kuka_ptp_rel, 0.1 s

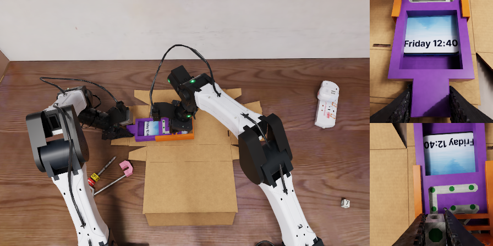R joints 34 140 122 -59 -22 -56, 402 90 56, -4 41 -91, 100 4 -3, 18. L joints 14 135 97 -63 45 106, 415 242 18, 5 -71 -71, -100 -7 0, 34. Camera -13 41 818, 50 1 -87, 0 -100 -1

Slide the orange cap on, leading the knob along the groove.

R: PTP_REL {A1 -0.28, A2 1.55, A3 2.83, A4 -1.44, A5 -0.13, A6 -0.35}
R: GRIP(0.0)
L: PTP_REL {A1 0.03, A2 -0.01, A3 0.08, A4 0.13, A5 -0.08, A6 -0.09}
L: GRIP(0.0)
